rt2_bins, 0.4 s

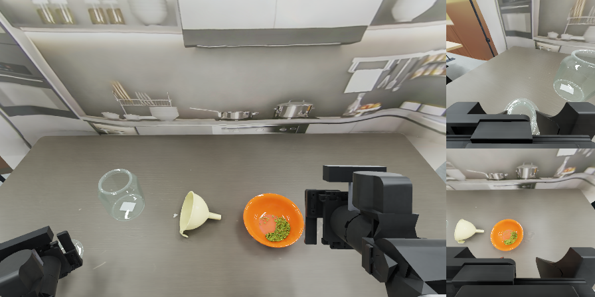R 338 -230 222, 73 -2 -68, -3 -100 0, 74. L 356 409 61, 81 44 -38, 46 -89 -3, 60. Camera 94 -16 694, 72 0 -69, -1 -100 0

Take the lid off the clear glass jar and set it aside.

0 128 128 128 128 128 128 0 127 128 124 128 128 128 191
